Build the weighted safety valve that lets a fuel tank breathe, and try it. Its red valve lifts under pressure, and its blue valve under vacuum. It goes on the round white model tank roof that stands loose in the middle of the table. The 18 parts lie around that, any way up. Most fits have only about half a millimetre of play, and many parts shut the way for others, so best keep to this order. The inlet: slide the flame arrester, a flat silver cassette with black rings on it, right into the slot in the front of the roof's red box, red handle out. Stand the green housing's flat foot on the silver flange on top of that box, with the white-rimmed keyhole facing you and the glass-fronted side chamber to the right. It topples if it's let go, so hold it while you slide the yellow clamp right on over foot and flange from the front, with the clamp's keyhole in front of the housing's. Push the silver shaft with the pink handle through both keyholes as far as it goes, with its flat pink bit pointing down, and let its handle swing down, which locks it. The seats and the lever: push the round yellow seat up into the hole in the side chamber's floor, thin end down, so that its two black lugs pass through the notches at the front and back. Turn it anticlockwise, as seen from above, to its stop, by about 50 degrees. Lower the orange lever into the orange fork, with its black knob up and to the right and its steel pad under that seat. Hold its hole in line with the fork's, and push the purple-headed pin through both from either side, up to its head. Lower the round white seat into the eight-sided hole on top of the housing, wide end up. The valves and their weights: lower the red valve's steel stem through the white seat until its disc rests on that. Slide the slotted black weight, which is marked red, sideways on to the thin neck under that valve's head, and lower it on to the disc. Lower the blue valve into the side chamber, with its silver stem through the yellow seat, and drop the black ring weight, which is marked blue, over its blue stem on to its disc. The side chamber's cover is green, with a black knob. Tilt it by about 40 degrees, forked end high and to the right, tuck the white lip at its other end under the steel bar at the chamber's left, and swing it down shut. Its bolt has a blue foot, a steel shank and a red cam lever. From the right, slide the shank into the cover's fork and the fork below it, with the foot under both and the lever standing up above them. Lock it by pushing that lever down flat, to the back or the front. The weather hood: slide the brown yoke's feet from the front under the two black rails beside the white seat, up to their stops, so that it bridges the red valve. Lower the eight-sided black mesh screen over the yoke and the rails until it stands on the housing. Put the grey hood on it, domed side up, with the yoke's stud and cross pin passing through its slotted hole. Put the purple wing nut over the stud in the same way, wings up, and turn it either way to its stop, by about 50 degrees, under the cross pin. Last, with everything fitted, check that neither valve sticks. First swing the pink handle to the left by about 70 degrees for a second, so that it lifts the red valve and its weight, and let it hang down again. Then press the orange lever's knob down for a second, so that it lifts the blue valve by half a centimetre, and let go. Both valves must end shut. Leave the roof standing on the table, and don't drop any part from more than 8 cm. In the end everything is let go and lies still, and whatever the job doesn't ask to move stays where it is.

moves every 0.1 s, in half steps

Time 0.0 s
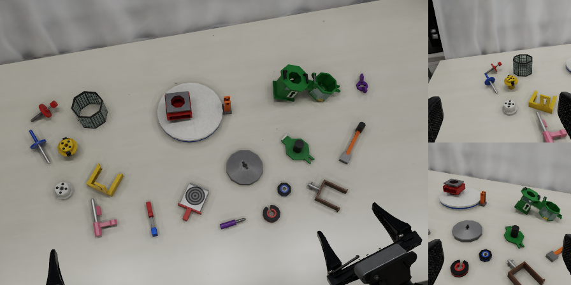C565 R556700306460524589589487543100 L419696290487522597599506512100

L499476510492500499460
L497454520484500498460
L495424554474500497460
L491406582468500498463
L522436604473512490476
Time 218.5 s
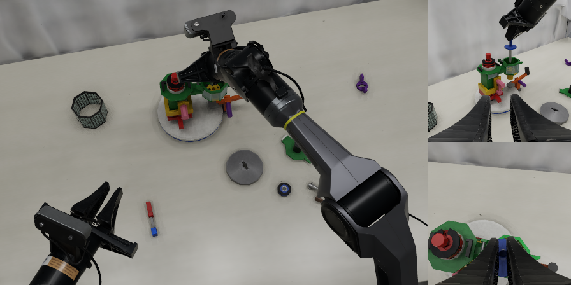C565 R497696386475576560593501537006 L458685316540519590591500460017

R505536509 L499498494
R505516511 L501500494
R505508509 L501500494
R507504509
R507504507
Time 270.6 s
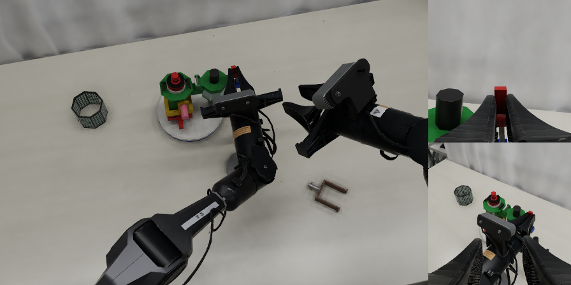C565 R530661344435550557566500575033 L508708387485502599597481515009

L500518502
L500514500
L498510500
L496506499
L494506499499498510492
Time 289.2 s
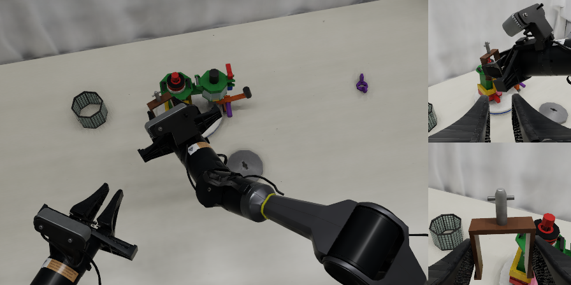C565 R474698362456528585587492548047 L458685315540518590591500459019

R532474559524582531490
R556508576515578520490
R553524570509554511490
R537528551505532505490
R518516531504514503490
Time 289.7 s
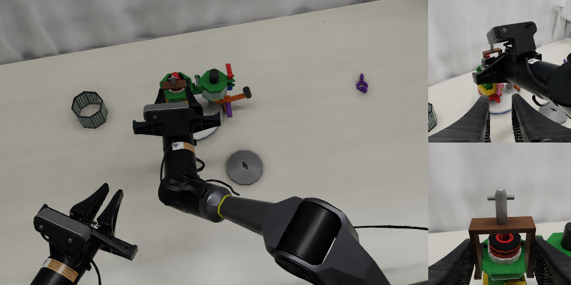C565 R480703373490518598599498510047 L458685315540518590591500459019

R508504519504506503490
R504492513505504505490
R505484509505504505490
R505480509506502503490
R503478508506502503490
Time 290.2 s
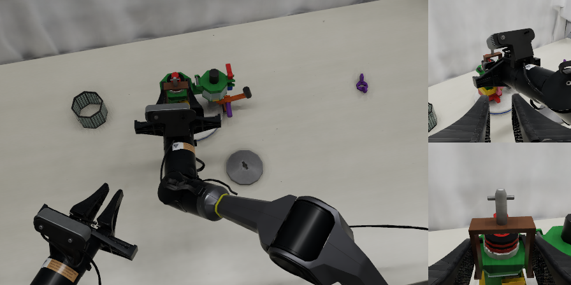C565 R480705374491518598600499509047 L458685315540518590591500459019

R503480508
R503480508
R503482506
R503488504
R502492502
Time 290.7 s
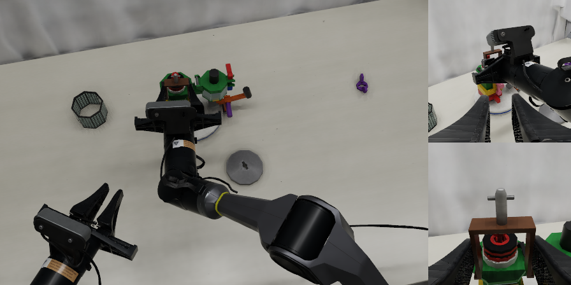C565 R481704375492516598600500508047 L458685315540518590591500459019

R500494500
R500494500
R500496500
R500496500
R500496500
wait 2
R498502500496502501490
R496506499492504501490
R497512504492504501490
R501520504492504499490
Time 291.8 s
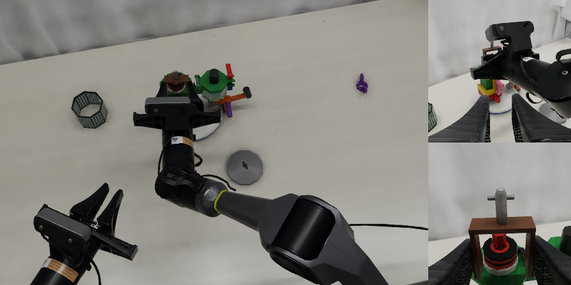C565 R481702376494517598600502506047 L458685315540518590591500459019

R500522502494500499490
R500524502
R500526500494500497490
R498526500494500497490
R496524499494498497490
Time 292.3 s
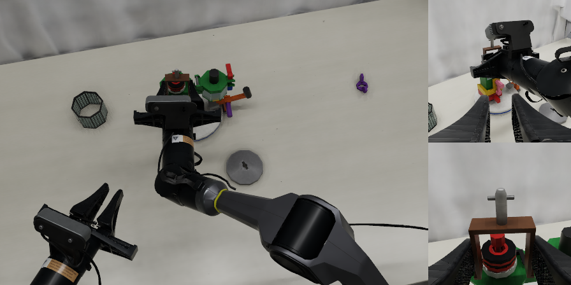C565 R481702376495517598600502505047 L458685315540518590591500459019

R498524498494498497490
R498520498
R498516498
R500514498
R500508498
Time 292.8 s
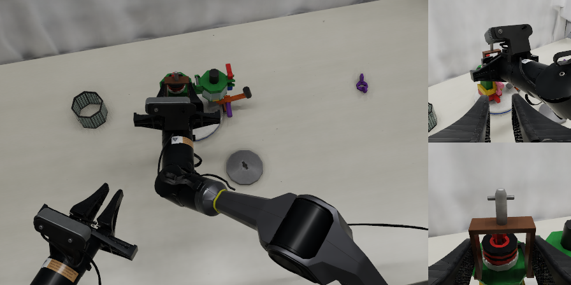C565 R481704376494519598600502506047 L458685315540518590591500459019

R500506500
hold
hold
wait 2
R502502500
R504506501
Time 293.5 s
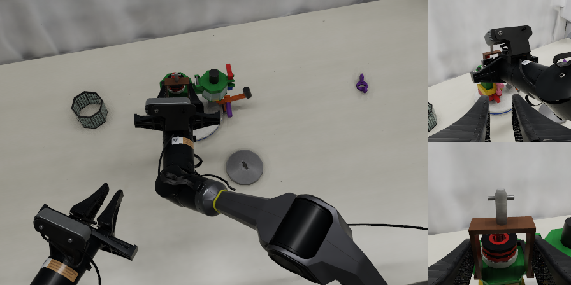C565 R481705376494519598600501506047 L458685315540518590591500459019

R504506501
R502504500500502500490
R500502500
R502504500
R502506500
R502508500
R500506502
R500506502
R497504504502500498490
R493502505
R495502507
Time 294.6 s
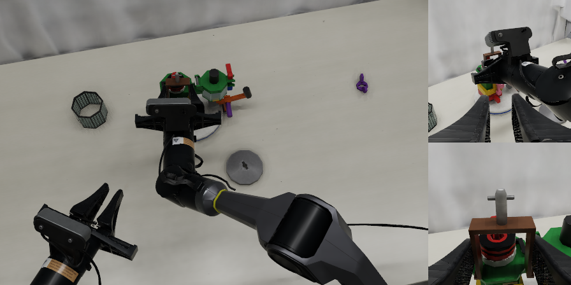C565 R481706376494519598600501506047 L458685315540518590591500459019

R497502510
R497502510
R497502510
R497500510
R497500510
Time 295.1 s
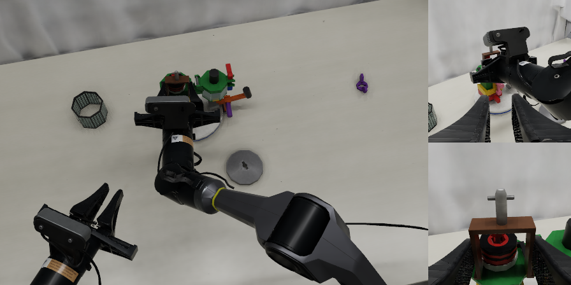C565 R481706378495519598600500505047 L458685315540518590591500459019

R493502505
R490502499
R490502497
R490502497
R488502496
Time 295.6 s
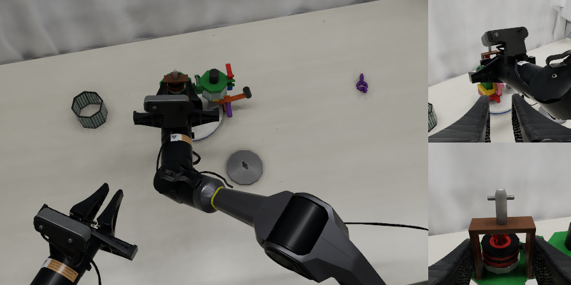C565 R480706378495519598600500505047 L458685315540518590591500459019

R488502496
R492500501502494502490
R497498506502488502490
R497498504502488502490
R497498504500488502490
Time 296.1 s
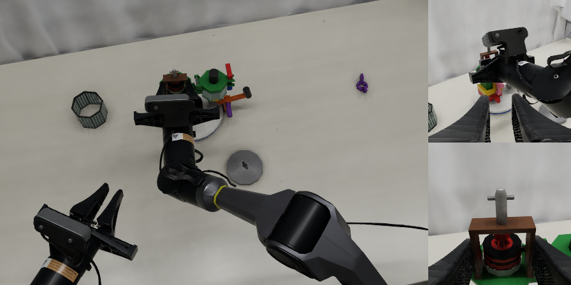C565 R480706379491518598600500509047 L458685315540518590591500459019

R497498504500490502490
R497498504500490500490
R499498504500490500490
R499500508500492500490
R498500514
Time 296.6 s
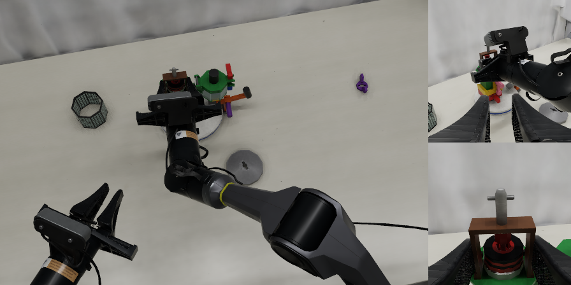C565 R480706380486518597599500515047 L458685315540518590591500459019

R496500512500496500490
R496500514
R498500516502498500490
R499500520
R499500520
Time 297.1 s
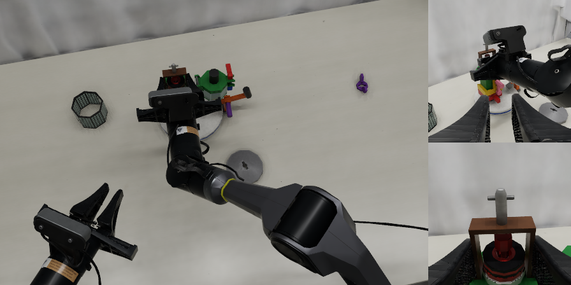C565 R479706382484517597599500516047 L458685315540518590591500459019

R500500516
R500500512
R503500510
R503500510
R503500510
R503498510
R503500508
R500500500
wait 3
R500500500500500500515 L500500500500500500540
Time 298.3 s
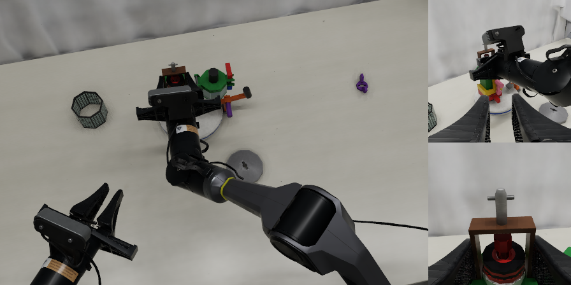C565 R479706383484517597599500516047 L458685315540518590591500459026

R500500500500500500515 L500500500500500500540
R500500500500500500512 L500500500500500500540
R496496497 L500500500500500500531
R495492495 L500500500500500500518
R495492495 L500500500500500500506
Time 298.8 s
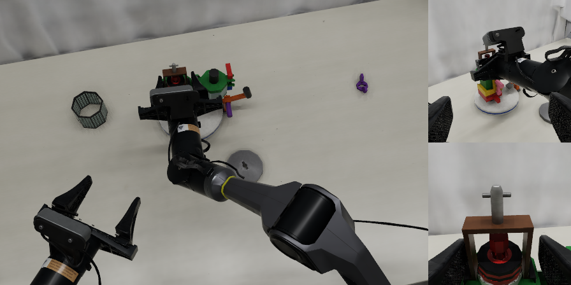C565 R480707383485518597599499516059 L458685315540518590591500459083

R495494495
R495494495
R496494497
R498494498
R498494498
R500492484 L494502527500496500500
R500490472 L489504553500494502500
R508486457 L480514588497490504500
R517484448504500499500 L473530607495488505500
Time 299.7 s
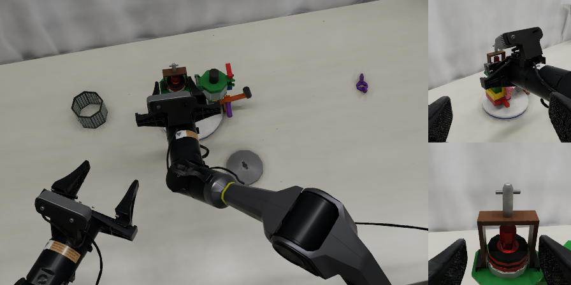C565 R479705378483518597598499518059 L456687325536520591593501463084

R548476470510498497500 L464546616493486505500
R573468494519494496500 L456558617493486505500
R584466503521488497500 L447568608494486503500
R588468504521484497500 L444578599492488503500
R585480485516476498500 L442586589492488503500
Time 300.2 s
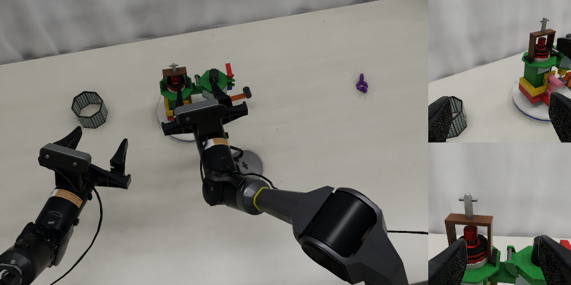C565 R492701375474510596596493527059 L446701348525528593596501473084

R579490466510466499500 L438590583494488501500
R572510441500460502500 L434596574494488501500
R567522422494456503500 L431600565496488501500
R551526420489462505500 L430604555496490501500
R538526424487468506500 L431606547496490501500
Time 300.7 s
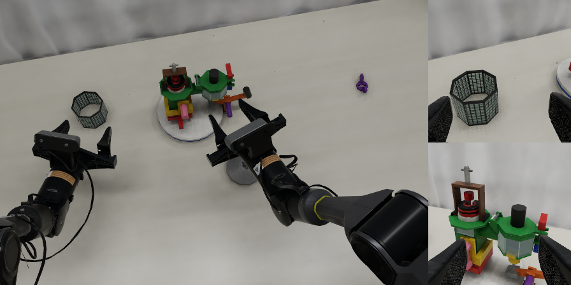C565 R505705361448514585585495553059 L432724363516534593599499483084

R526516445489478505500 L446594539498492502500
R519508462491486505500 L461580533498496500500
R515502482497494504500 L484554526
R511498493 L495534522
R510498499 L500516512
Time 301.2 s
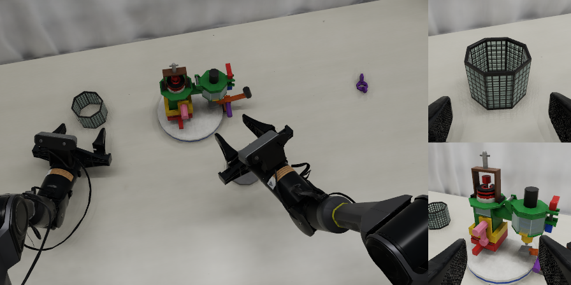C565 R507707355441517579580498560059 L426738369513536592599498487084

R510496501 L501506504
R510496501
R510496501
R508496501
R506498501
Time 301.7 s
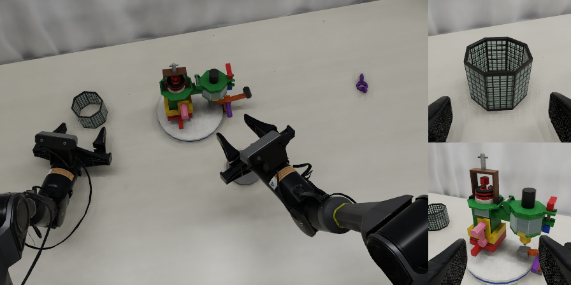C565 R508706355441516579580499560059 L426738370513536593599498487084

hold
hold
hold
hold
hold
L500508514500496502500
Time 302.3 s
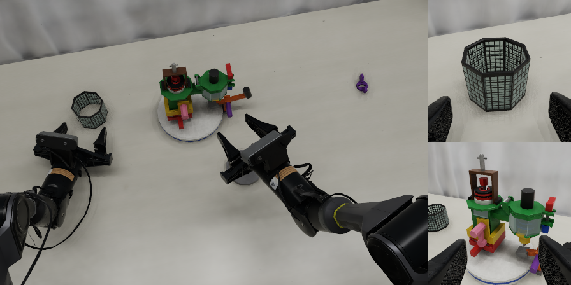C565 R508706355441516579580499560059 L426738370514535593599499486084

L504516531498492502500
L505516539498492500500
L505518539496494497500
L503518537496496497500
L503518537
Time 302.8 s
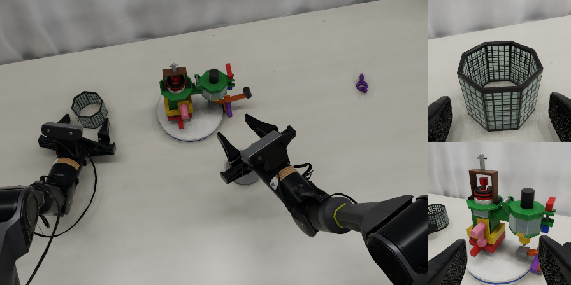C565 R508706355441516579580499560059 L427741377511535593599500488084

L504514529
L503510521498498498500
L503506510
L501504504
L502504502
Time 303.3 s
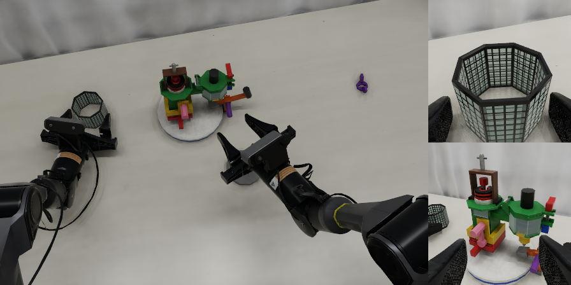C565 R508706355441516579580499560059 L427742380511535593599501488084

L502502500
L502502500
hold
hold
hold
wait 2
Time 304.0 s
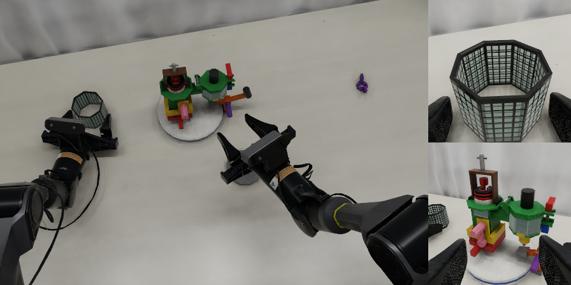C565 R508706355441516579580499560059 L427743380510536593599499489084

hold
hold
L502498502500500500460
L502498502500500500460
L500498500500500500460
L500500500500500500460
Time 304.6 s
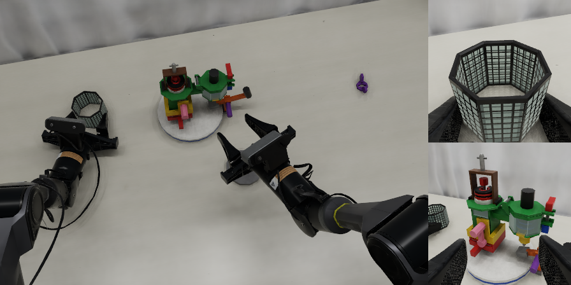C565 R508706355441516579580499560059 L427743381510536593599499489066

L500500500500500500460
L500498500500500500460
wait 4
L498486498
L497474496
L515436506504506499490
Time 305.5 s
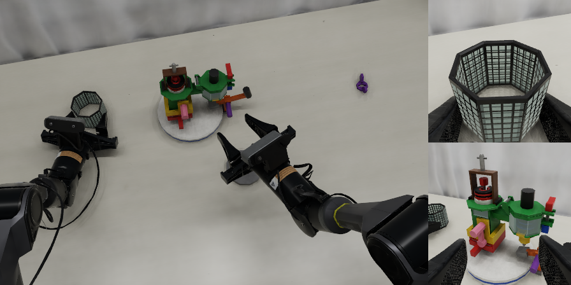C565 R508706355441516579580499560059 L427741380510537592599499490066

L534400519510512497490
L559374528517522494490
L578362535523530493490
L587360532523532491490
L587362526521530491490
